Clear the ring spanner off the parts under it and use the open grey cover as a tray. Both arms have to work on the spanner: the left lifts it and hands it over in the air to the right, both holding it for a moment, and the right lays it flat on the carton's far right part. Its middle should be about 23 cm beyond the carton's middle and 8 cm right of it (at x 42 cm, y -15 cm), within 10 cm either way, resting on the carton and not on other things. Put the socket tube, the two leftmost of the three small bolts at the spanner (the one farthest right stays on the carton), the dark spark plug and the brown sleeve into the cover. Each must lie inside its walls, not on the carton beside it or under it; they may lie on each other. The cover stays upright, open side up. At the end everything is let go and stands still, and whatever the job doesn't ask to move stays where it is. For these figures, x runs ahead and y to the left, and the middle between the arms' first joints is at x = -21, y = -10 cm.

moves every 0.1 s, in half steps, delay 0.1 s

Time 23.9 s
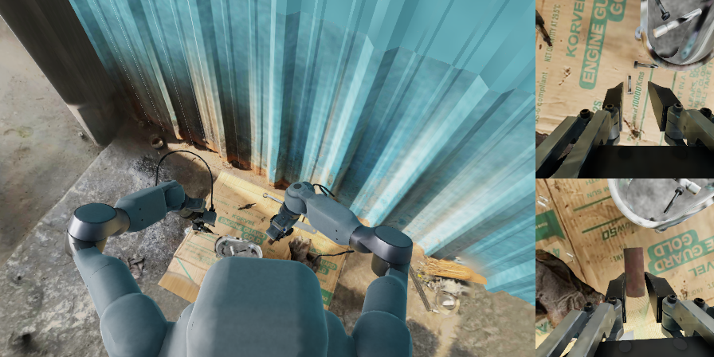C562 R513846367475596487424489564021e586734318 L450849377536593493481500402026e397714324

L482536507500508498500e528536503
L490514504e508516496
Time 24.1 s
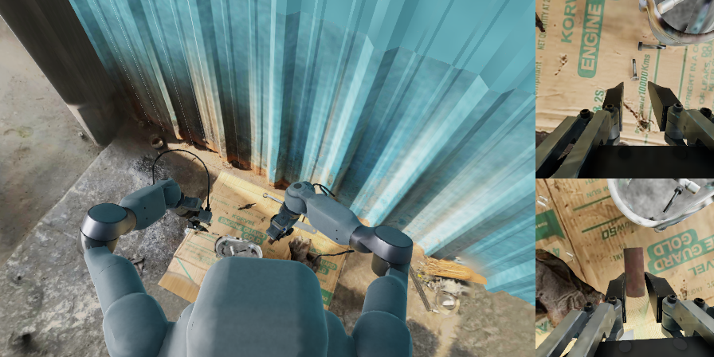C562 R513846367475596487424489564021e586734318 L447855378536593491476500403026e401718325

L500496508
L506494508
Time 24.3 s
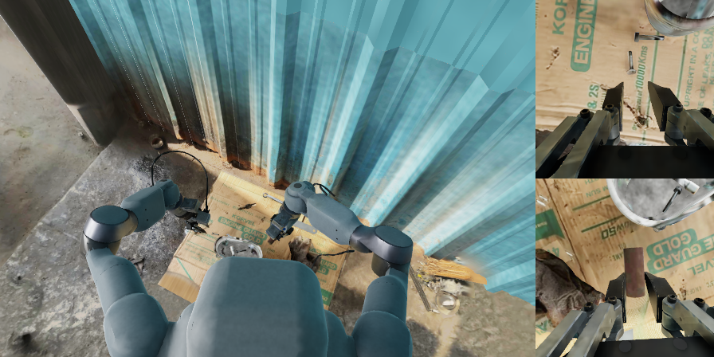C562 R513846367475596487424489564021e586734318 L445856378536593491476499403026e402720325

L506496506
L506496506
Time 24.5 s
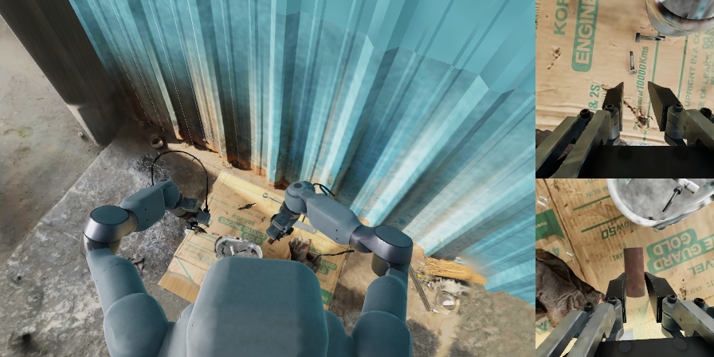C562 R513846367475596487424489564021e586734318 L445856378536593491476499403026e402720325

L504496504
L504496504
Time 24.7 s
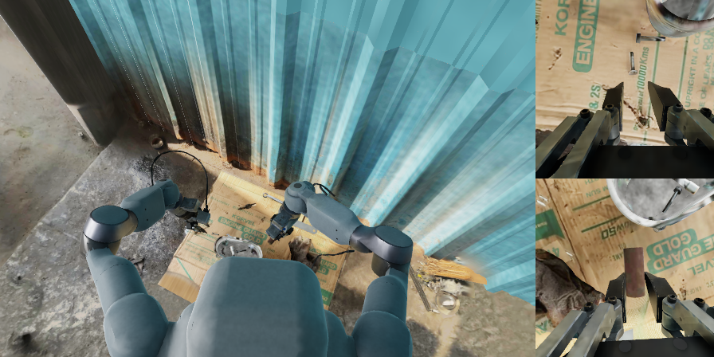C562 R513846367475596487424489564021e586734318 L445856378536593491476500403026e402720325

L504498502
hold
